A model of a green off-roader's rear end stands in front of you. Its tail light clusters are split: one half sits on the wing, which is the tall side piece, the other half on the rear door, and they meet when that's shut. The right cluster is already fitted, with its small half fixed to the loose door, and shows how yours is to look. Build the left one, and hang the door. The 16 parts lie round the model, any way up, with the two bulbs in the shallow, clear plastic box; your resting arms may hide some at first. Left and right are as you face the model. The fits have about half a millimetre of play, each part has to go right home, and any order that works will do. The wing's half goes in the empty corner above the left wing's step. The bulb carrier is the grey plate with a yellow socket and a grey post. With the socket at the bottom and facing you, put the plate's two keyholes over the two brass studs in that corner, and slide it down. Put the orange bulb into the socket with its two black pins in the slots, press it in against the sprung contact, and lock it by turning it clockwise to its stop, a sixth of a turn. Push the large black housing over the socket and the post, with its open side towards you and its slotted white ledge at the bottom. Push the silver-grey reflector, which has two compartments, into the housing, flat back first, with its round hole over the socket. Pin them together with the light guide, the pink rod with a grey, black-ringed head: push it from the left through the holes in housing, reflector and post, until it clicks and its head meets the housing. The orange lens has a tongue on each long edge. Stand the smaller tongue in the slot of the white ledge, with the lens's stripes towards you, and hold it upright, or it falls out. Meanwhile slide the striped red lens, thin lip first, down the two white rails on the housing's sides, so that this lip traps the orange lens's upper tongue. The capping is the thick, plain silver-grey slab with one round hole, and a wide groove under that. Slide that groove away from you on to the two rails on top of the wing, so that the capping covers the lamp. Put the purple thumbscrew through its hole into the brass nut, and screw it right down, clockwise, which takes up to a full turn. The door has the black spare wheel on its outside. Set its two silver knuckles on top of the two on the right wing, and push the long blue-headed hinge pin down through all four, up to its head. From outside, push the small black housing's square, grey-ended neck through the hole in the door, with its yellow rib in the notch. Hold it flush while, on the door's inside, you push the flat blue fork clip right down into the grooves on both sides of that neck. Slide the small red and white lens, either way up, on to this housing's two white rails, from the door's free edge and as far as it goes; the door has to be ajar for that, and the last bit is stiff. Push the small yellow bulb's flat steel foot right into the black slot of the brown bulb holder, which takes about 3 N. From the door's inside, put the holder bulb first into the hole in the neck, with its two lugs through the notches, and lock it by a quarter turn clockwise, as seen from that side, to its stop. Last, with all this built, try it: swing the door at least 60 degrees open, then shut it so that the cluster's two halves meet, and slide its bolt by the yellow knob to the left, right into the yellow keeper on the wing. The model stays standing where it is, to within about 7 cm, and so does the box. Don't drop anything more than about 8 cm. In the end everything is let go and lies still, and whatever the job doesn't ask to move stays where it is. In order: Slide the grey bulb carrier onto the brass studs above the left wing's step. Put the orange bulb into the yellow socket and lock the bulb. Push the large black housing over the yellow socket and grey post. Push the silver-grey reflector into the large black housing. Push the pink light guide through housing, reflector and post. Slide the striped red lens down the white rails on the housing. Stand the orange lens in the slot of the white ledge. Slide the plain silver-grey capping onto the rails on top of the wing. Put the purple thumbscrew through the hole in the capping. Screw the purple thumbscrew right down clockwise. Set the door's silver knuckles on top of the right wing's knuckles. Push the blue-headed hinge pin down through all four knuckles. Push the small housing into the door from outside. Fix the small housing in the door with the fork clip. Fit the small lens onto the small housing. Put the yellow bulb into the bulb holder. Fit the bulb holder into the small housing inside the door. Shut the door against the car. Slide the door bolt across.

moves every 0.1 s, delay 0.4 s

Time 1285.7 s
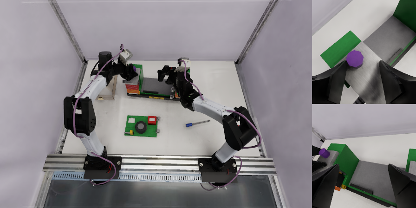C560 R514679407470506595592530526089 L472693412574537556561498421059

L494487505504476499460
L493488504504483499460
L497488501503491498467
L501488499503496498474
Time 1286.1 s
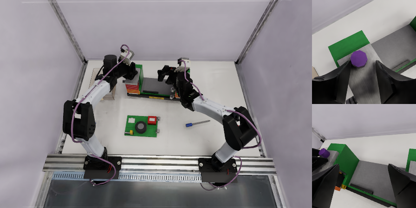C560 R514679407470506595592530526089 L473693414554537576582499442045

L501488499503497499474
L501488499503498499474
L501489499503499500490
L501489499503500499490
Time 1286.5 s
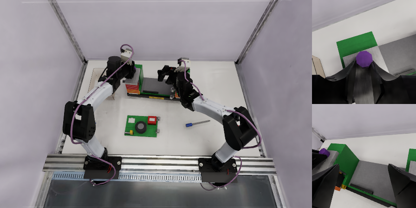C560 R514679407470506595592530526089 L471693415543537582588500453026

L501489499503500499490
L501489499503501499490
L501489499503501499490
L501490499503501499490
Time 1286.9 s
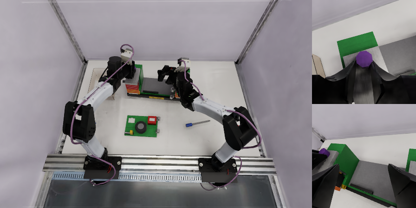C560 R514679407470506595592530526089 L471693415542537583589500455026

L501490499
L501490499
L501490499
L501490499
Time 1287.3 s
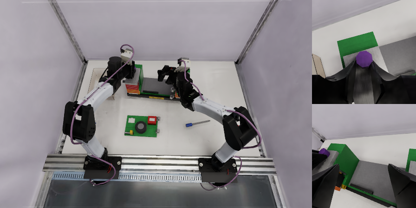C560 R514679407470506595592530526089 L471693415541537583590500456026

L501490499
L501490499
L501490499
L500493500501503500506
L499496501501505500500
L499499502500507501500
L498501503499508501500
L501503502499510501500
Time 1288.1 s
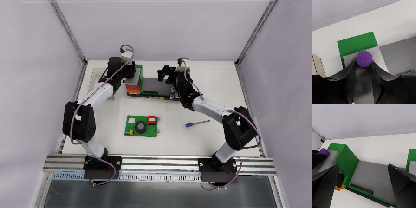C560 R514679407470506595592530526089 L471693415541536583590500456026

L501502503499513501500
L501502503499516501500
L501502503499519501500
L502502504499520501500
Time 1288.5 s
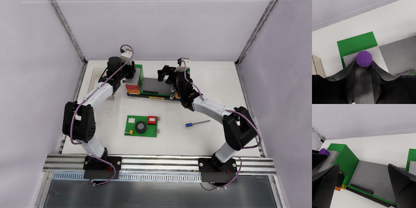C560 R514679407470506595592530526089 L471693415543536583589500454027

L502502504500521501500
L502501504500521501500
L502501504500517501500
L502501504500513500500
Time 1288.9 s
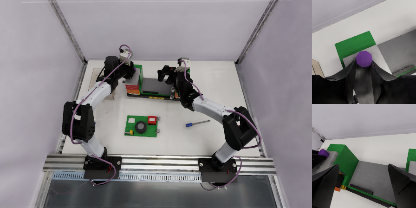C560 R514679407470506595592530526089 L470693414551537578584500445027

L501501504501509500500
L501501504501508500500
L501501504500508500500
L501501504500507500500
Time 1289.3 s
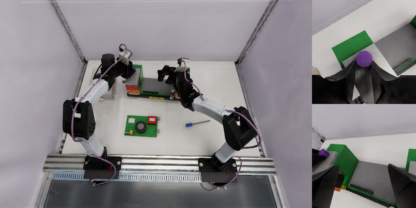C560 R514679407470506595592530526089 L470693414561538570575500434027

L501501504500507500500
L501501504500507500500
L501501504500507500500
L502501504500506500500
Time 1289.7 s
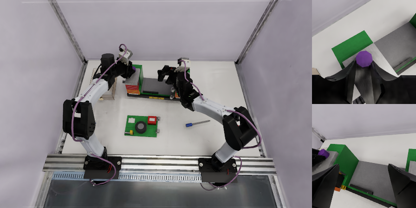C560 R514679407470506595592530526089 L470693414561538570575500434027

L502501504501504500500
L501501504
L501501504
L501501504
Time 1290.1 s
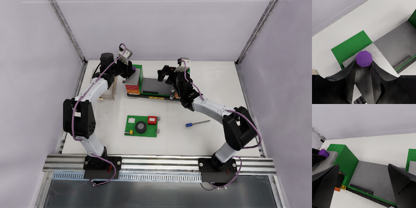C560 R514679407470506595592530526089 L470693414565538566572499430027

L501501504
L501501504
R513500507500503500500 L501500502501499500490
R525500514500506500500 L500499500500500500490
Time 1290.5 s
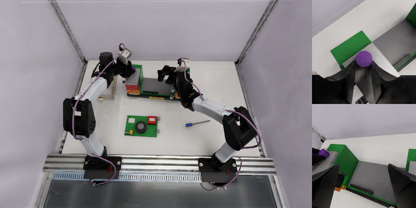C560 R514679407470506595592530526089 L470693414566538565570499429027

R538500520500509500500 L499499500500499500524
R544500522500511500500 L499499500500499500525
R533500516500508500500 L500499500500499500521
R531500513500508500500 L496500494
R532500513500508500500 L493498490496498501500
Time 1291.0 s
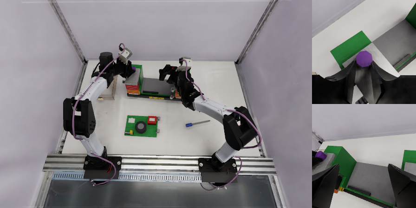C560 R518679409474507596593530523089 L470693414566538565570499428027

R525500510500506500500 L492494487496498501500
R517500507500504500500 L491489484496499501500
R505500502 L491490484495499501500
L490492485494499501500
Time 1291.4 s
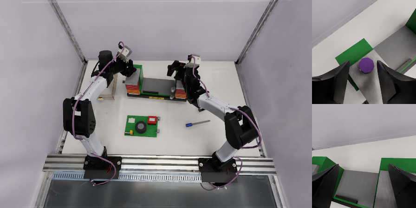C560 R530679415483507598594530514089 L470689416567533566569503428050

L490489482492499502500
L490487478490499503500
L499485469487500504537
L506485463484500506537
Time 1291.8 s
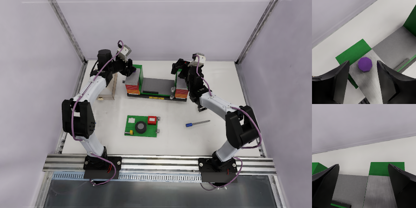C560 R535679418488507599595530510089 L470686415568533566569503428050

L516495455480501508527
L522506450476502511500
L524519445473502514500
L520526443471501517500
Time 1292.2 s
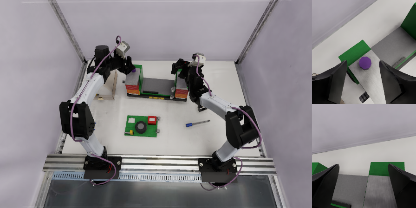C560 R535679418488507599595530510089 L469678413568536564568501427085

L507528454475498515500
L503535454475498517500
L501542453474499519500
L501541455476499519500
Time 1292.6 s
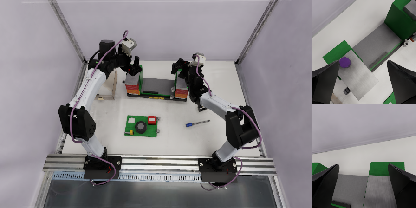C560 R535679418488507599595530510089 L480672402569548554563495423086

L503540451477501521500
L499540447477501522500
L495537452479501522500
L492538450480502523500
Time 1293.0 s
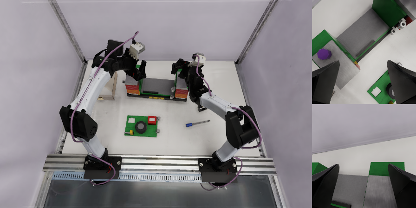C560 R535679418488507599595530510089 L485674391565562544561490422086

L489539449480502525500
L487537453482502523500
L485538450483503525500
L482538449484504526500
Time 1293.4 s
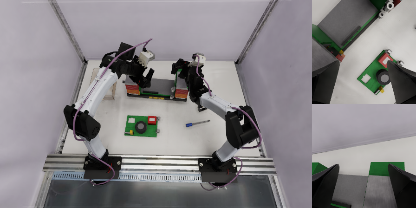C560 R535679418488507599595530510089 L489679380559574532559488420086

L480536454485503525500
L477541450484504527500
L472544449484504529500
L472542453485504528500
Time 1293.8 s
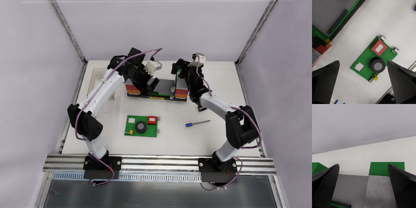C560 R535679418488507599595530510089 L491683370549584522556489418086

L470543453487505528500
L469544455488506528500
L467544458489505528500
L468544462491505526500
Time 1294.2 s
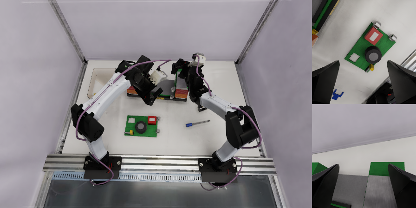C560 R535679418488507599595530510089 L491690359537592512551490415086

L468545467492504524500
L467549470493504523500
L470546476495503519500
L473541482497502515500
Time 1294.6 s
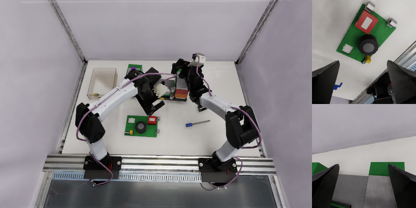C560 R535679418488507599595530510089 L489699351524597504547492412086

L475535486497501513500
L477529488498500512500
L478521489498500511500
L478520488497500511500
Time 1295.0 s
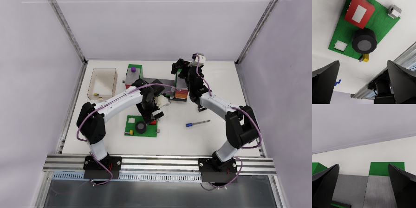C560 R535679418488507599595530510089 L486710345512599498543493410086

L477519487496500512500
L476520486496500512500
L475520486496500513500
L475521485495500513500
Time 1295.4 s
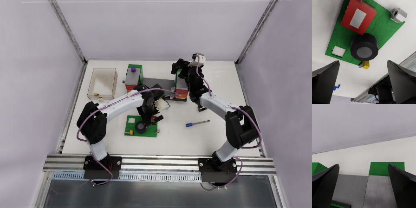C560 R535679418488507599595530510089 L486717344512599500543494410086

L475520485495500513500
L475518485495500513500
L474515485495500513500
L474513484495500513500
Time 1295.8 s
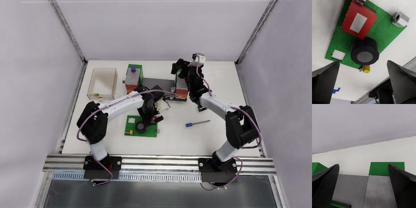C560 R535679418488507599595530510089 L486719345513599500543495410086

L474512484495500513500
L473511483495500513500
L473511483495500513500
L475509485495500512500
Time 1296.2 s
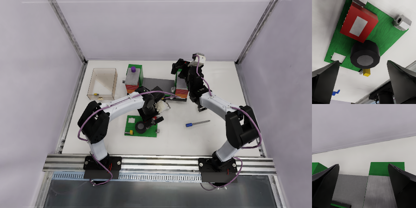C560 R535679418488507599595530510089 L487722345513599501543495410086

L481504488496499509500
L487501492497499506500
L493500495498499503500
L497499497
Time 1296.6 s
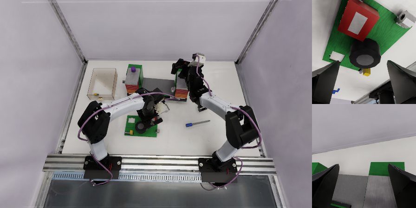C560 R535679418488507599595530510089 L484724343508600499543496410086

hold
hold
hold
hold
